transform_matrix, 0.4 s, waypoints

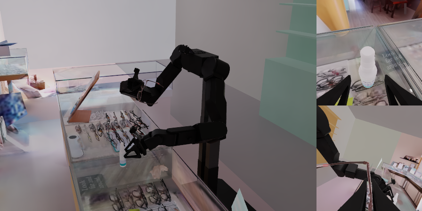R 475 -8 486, -20 93 32, 94 8 34, 8. L 695 369 270, 83 -28 -47, -32 -95 0, 56. Base. Camera 1084 1689 1010, -36 -87 -34, -92 39 0
right matrix: -0.287 0.938 -0.196 0.475 -0.366 0.082 0.927 -0.008 0.885 0.338 0.319 0.486; gripper: 0.008
left matrix: 0.448 -0.321 0.835 0.695 -0.150 -0.947 -0.284 0.369 0.882 0.002 -0.472 0.270; gripper: 0.056
base: 0.000 0.000 0.000

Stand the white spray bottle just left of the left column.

right gripper: 0.000
left matrix: 0.451 -0.319 0.834 0.704 -0.149 -0.948 -0.281 0.368 0.880 0.003 -0.475 0.263; gripper: 0.055
base: 0.000 0.000 -0.001
